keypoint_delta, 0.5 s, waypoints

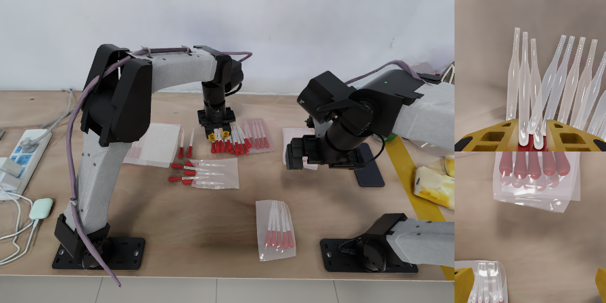R 202 447 258, 1 99 17, 100 -1 -1, 93. L -38 541 415, 2 99 -14, 98 1 19, 19. Camera 562, -1 83 55, 100 2 0

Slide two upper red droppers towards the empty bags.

R500500500495500500504500500 L500498502493501499509501502
